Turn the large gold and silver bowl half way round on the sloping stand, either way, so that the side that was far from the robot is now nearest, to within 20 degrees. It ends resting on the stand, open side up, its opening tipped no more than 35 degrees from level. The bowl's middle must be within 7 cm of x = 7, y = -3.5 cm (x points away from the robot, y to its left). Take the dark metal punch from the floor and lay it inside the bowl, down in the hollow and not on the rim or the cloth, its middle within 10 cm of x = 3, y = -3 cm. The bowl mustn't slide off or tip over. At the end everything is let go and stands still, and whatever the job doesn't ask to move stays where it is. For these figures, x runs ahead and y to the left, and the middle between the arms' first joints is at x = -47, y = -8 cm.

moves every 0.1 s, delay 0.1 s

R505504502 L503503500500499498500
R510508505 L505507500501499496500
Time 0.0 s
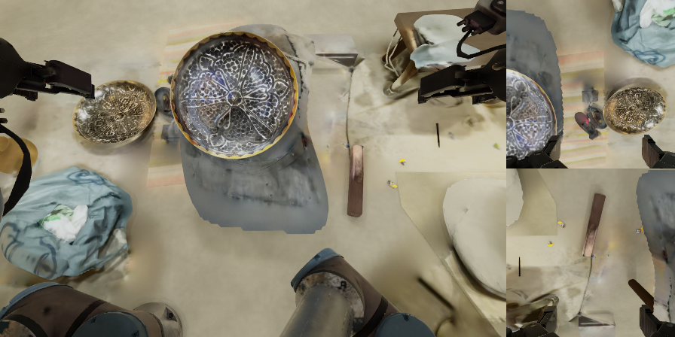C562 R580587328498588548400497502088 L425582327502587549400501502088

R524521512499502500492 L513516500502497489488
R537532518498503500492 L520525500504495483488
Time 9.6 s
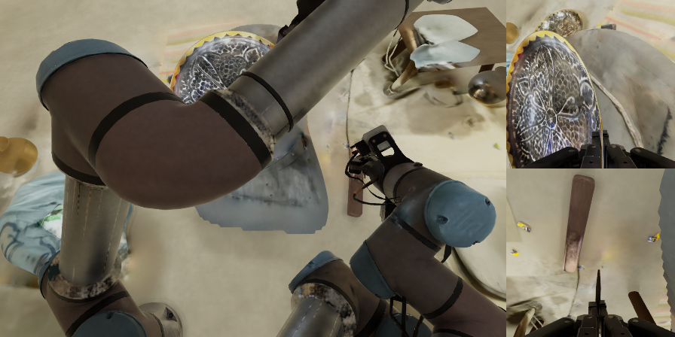C562 R566638328502572570400501502005 L516611381453588499561534572004

L500503501
L500503501
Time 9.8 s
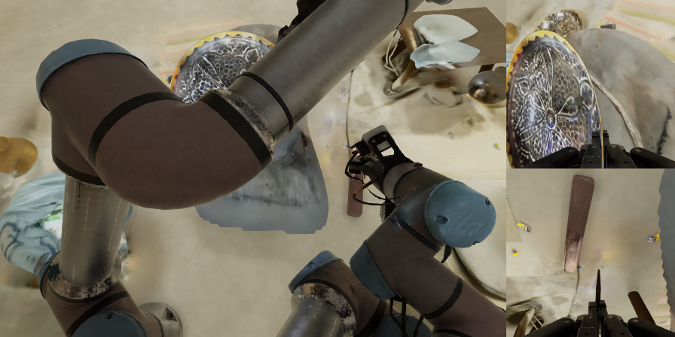C562 R566638328502572570400501502005 L516611381453588499561534572004

L500502501
L500502501
L500502501
L500502501500500500525
L500502501500500500525
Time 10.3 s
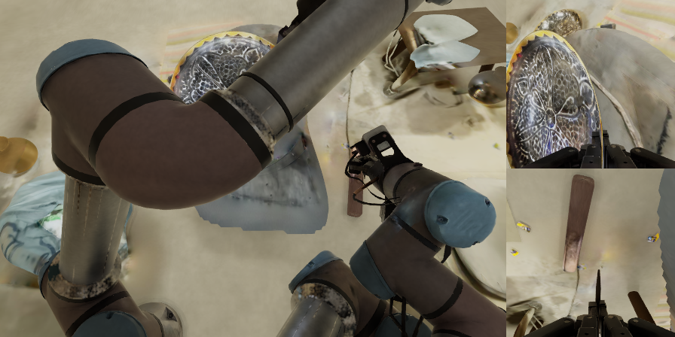C562 R566637328502572570400501502005 L516611381453588499561534572004

L504495501500500500525
L507489501500500500525
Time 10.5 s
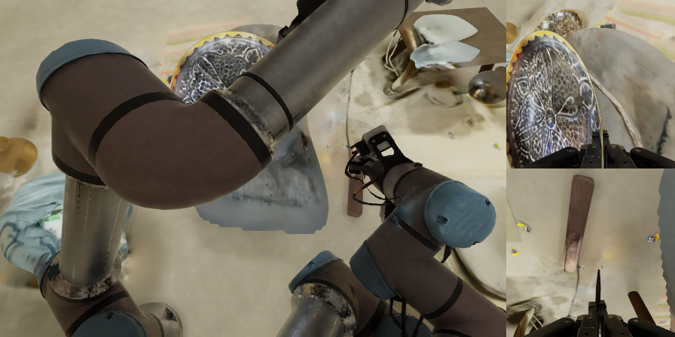C562 R566637328502572570400501502005 L516611381453588499561534572006

R495496501 L506471499500499499520
R489492502 L503456496500497498500
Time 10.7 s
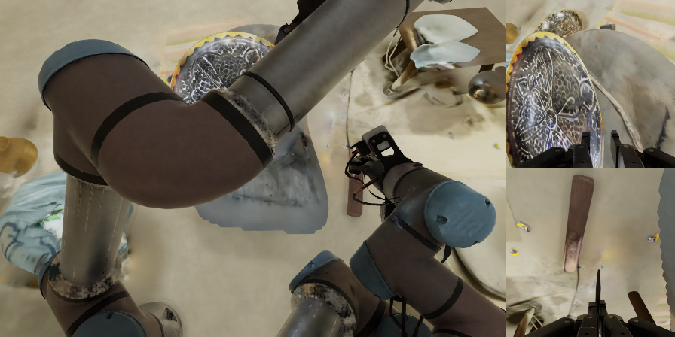C562 R566637328502572570400501502005 L516610381453588499561534572027

R473480505 L475455489499493494500
R458469508 L446458483498489490500
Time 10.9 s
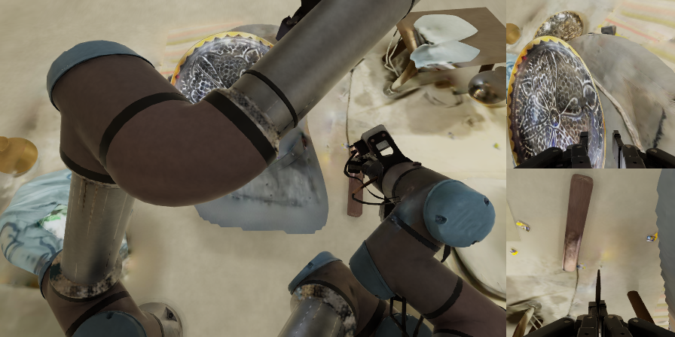C562 R565637328502572570400501502005 L516606381453588498560533573029

R440457512 L419467478497486486500
R426449514 L402471474497484484500
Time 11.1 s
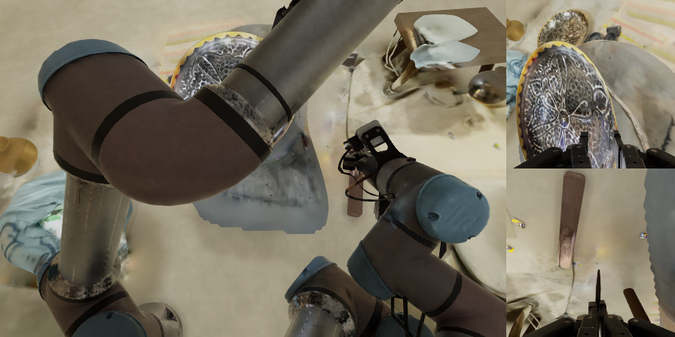C562 R561634329502572569400502502005 L512601379456590496558532575029

R413449517 L394477472496484483500
R404451519 L389479471496483482500
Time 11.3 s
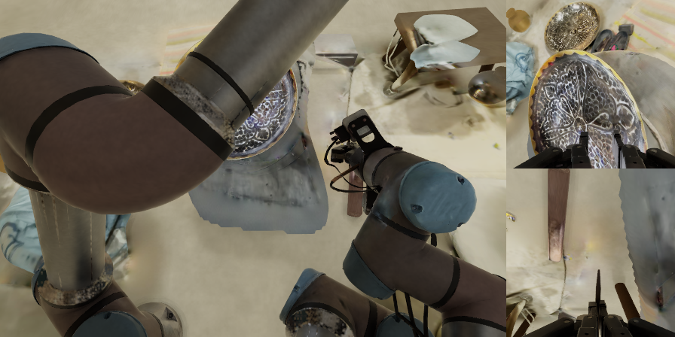C562 R552628331502572569400502502005 L500597377463592492555529578029

R397461522 L388481471496483482500
R392470523 L387481471497483482500
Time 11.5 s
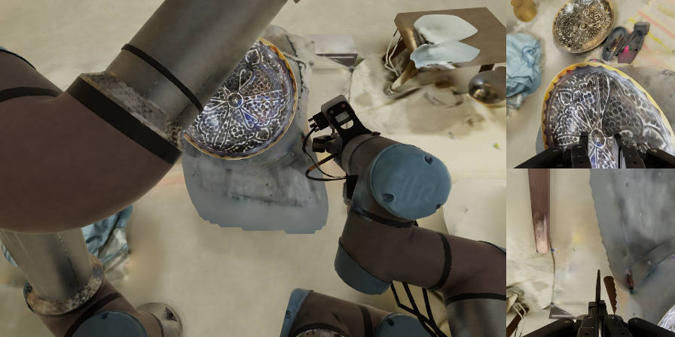C562 R542622333502572569400502502005 L487594373470595487552527581029

R390482524 L391482472497483483500
R388492525 L396483473497484484500
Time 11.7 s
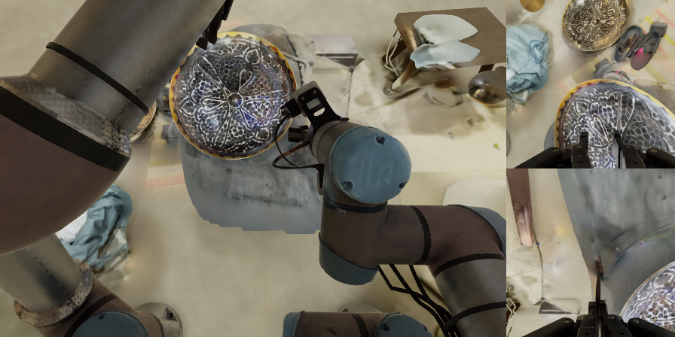C562 R529618336502572569400502502005 L473592370478596484548525584029

R395505524 L409485476497486486500
R402515523 L421487479498488488500
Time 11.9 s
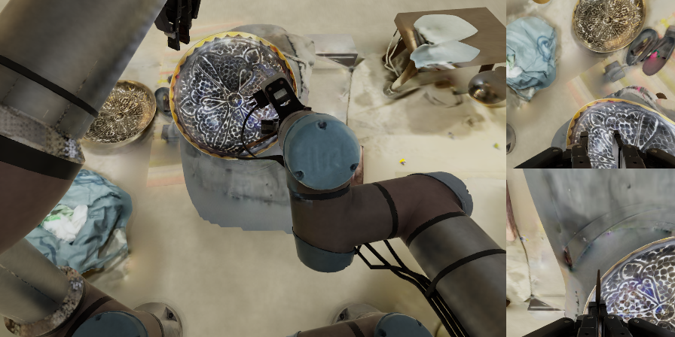C562 R516617339502572569400502502005 L460590367486597481543523587029

R419527521 L440489484499491490500
R434536518 L456492488499493493500
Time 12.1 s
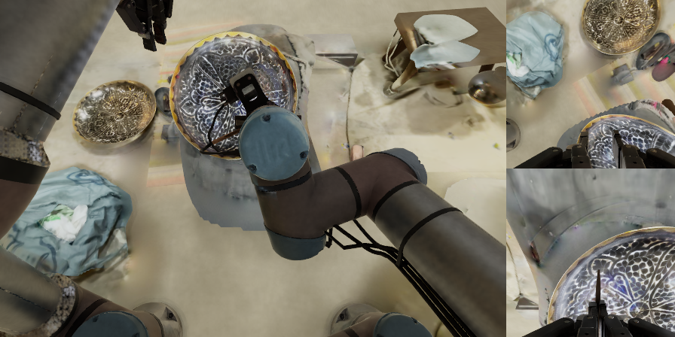C562 R504618342502572569400502502005 L450589364492598479540522589029

R453539515 L472495492500495495500
R468540511 L484497496500497497500
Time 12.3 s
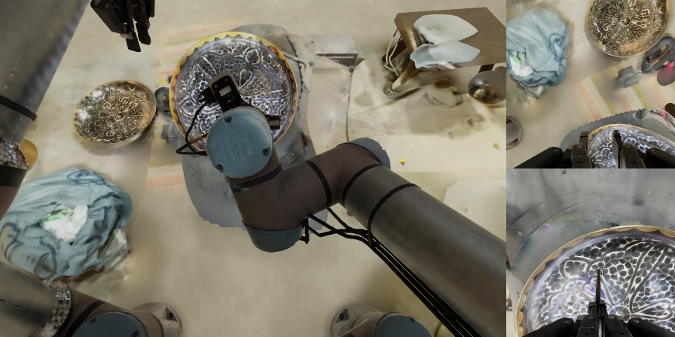C562 R496622345502572569400502502005 L444588363496598479538521590029

R480533508 L491498498
R488526506 L496498499
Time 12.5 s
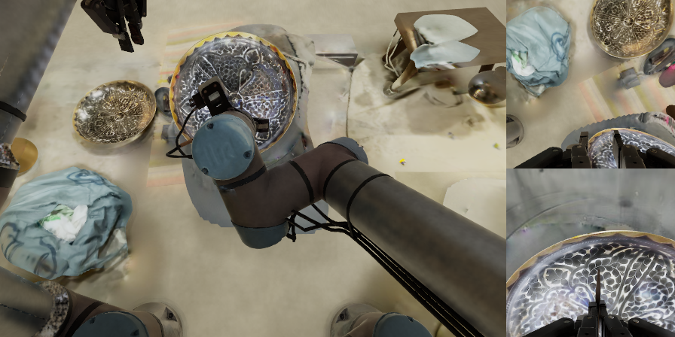C562 R491627346502572570400502502005 L442587362498598479537521591029

R493518503 L498499500
R496511501
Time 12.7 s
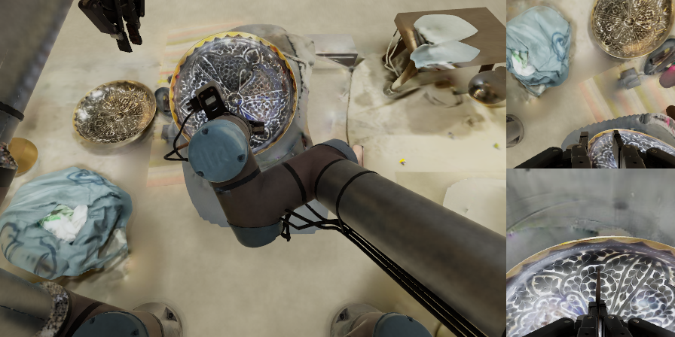C562 R490630347502572570400502502005 L441587362498598479536521591029

R498506500
R499503500
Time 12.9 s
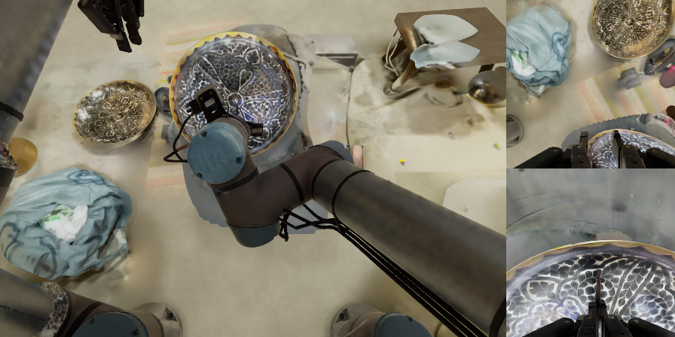C562 R489631347502572570400502502005 L441587362498598479536521591029

hold
hold
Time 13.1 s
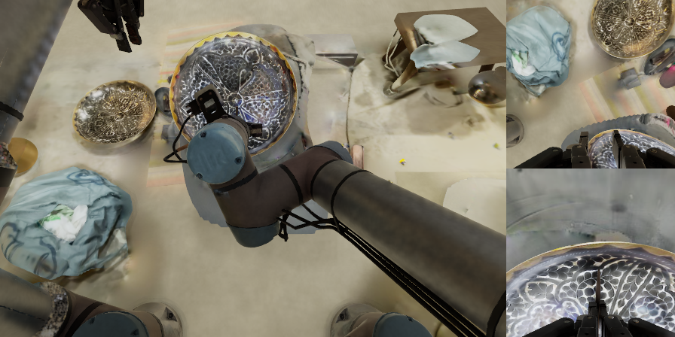C562 R489632347502572570400502502005 L441587362498598479536520591029

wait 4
R500500499500500500514
R500500499500500500514
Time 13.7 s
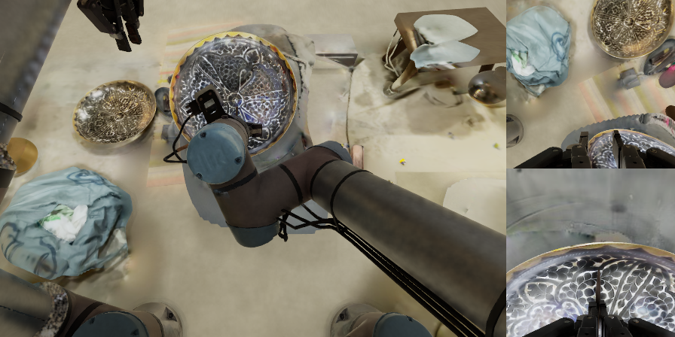C562 R489632347502572570400502502005 L441587362498598479536520591029

R500495494500500500514
R500489489500500500514
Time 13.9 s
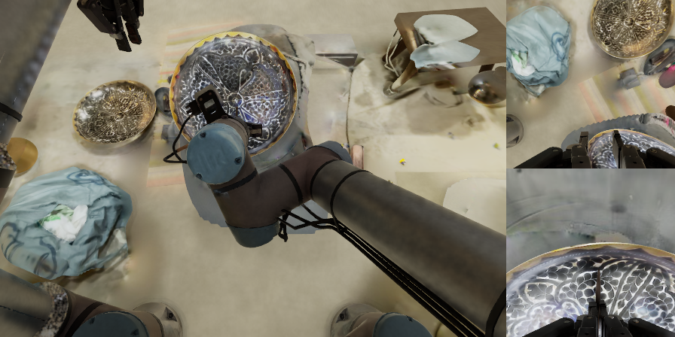C562 R489632347502572570400502502009 L441587362498598479536520591029

R507472476
R513457464
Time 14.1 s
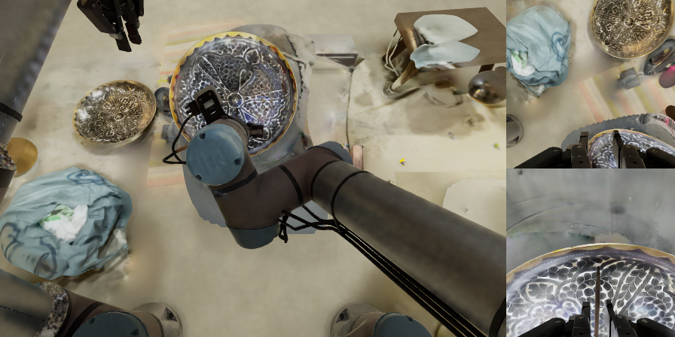C562 R489631346503572570400502502018 L441587362498598479536520591029

R538445463
R562438466
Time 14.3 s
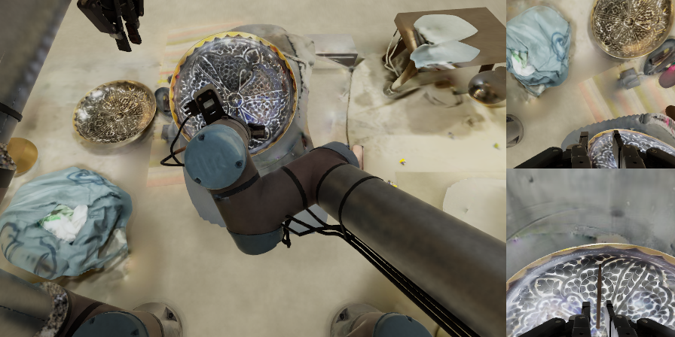C562 R490626343503572570400502502018 L441587362498598479536520591029

R580441476
R591446485
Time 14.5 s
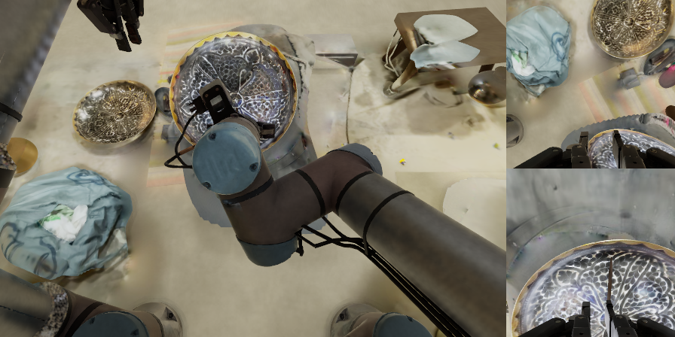C562 R496619339503572570400501502018 L441587362498598479536520591029

R586456492
R579463496
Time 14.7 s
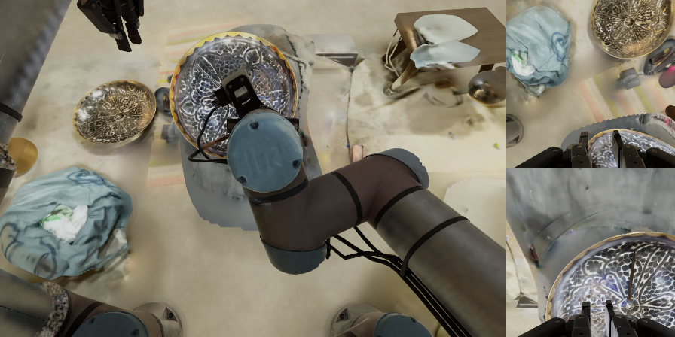C562 R507612337503572569400501502018 L441587362498598479536520591029

R561473497
R546480498
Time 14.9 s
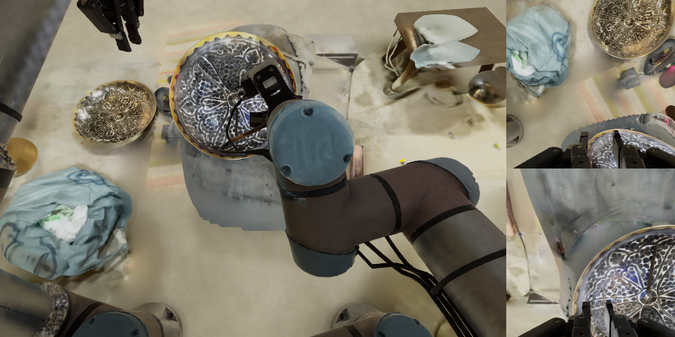C562 R517607336503572569400501502018 L441587362498598479536520591029

R529487498
R517493499
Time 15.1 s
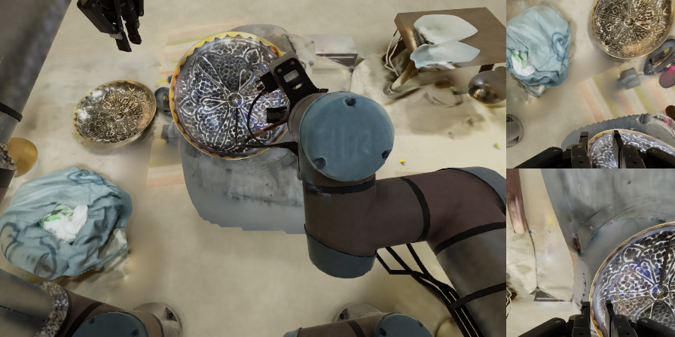C562 R523605336503572570400501502018 L441587362498598479536520591029

R509496499
R504498500
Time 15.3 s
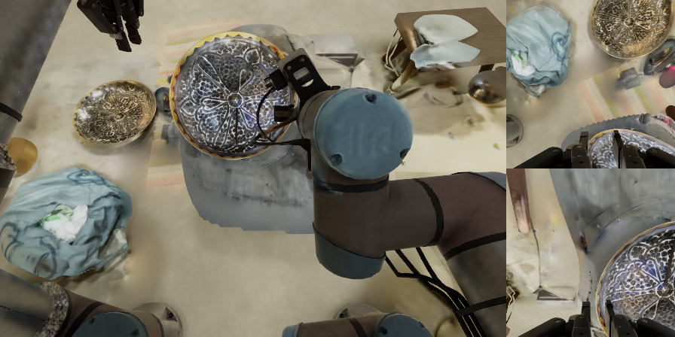C562 R526603336503572570400501502018 L441587362498598479536520591029

R502499500
hold
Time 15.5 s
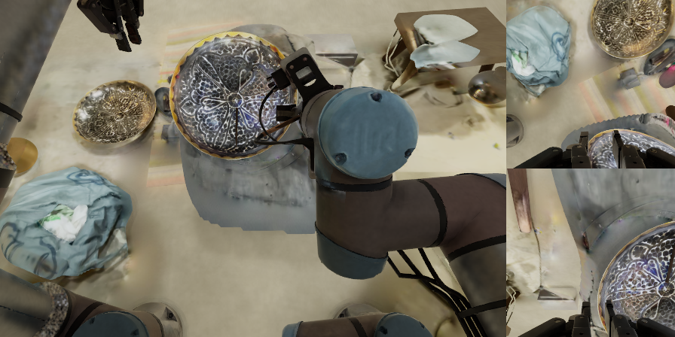C562 R526603336503572570400501502018 L441587362498598479536520591029

hold
hold
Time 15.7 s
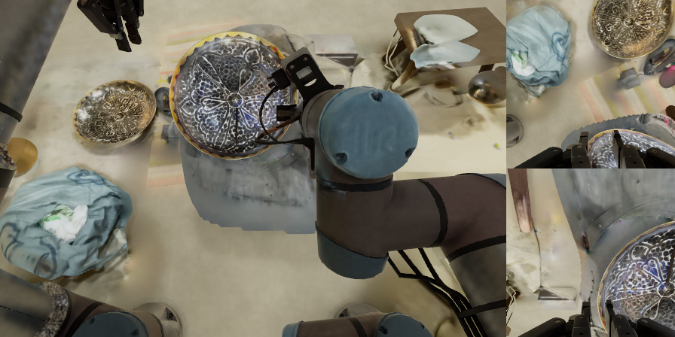C562 R526603336503572570400501502018 L441587362498598479536520591029

hold
hold
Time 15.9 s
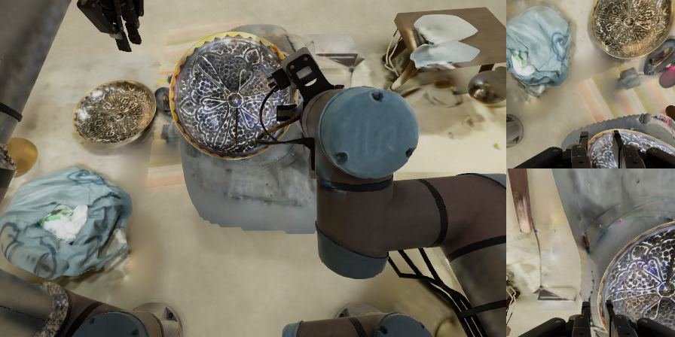C562 R526603336502572570400501502018 L441587362498598479536520591029

hold
hold
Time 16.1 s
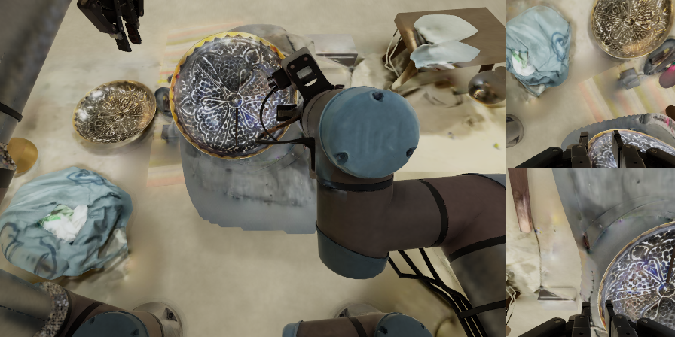C562 R526603336502572570400501502018 L441587362498598479536520591029

hold
hold
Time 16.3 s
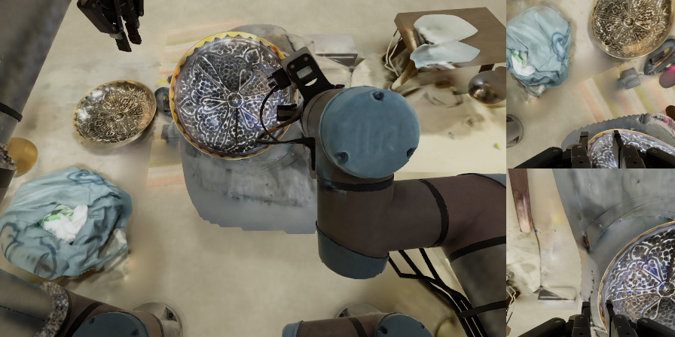C562 R526603336502572570400501502018 L441587362498598479536520591029

hold
hold
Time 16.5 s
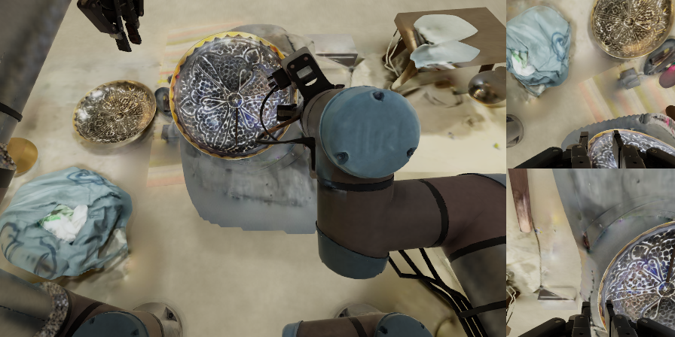C562 R526603336502572570400501502018 L441587362498598479536520591029

hold
hold
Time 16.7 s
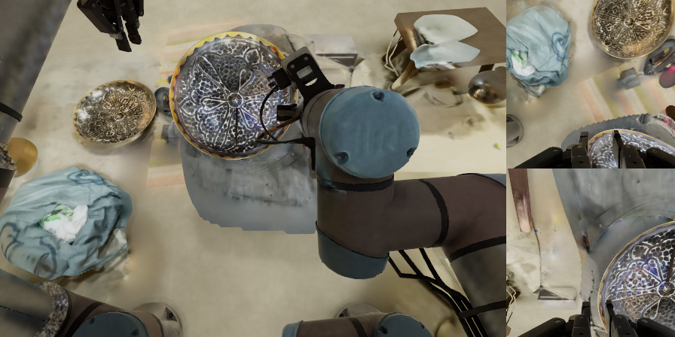C562 R526603336502572570400501502018 L441587362498598479536520591029

done
